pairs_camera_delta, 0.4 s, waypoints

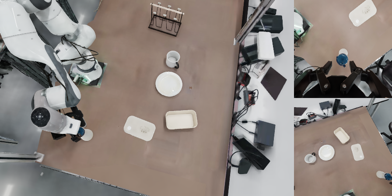R -387 175 1029, 1 29 96, 55 80 -25, 63. Camera 1229, 0 -31 -95

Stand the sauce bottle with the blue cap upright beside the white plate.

position x=+2 y=+21 z=+54 rotation rx=-0.7 ry=-0.4 rz=+0.0
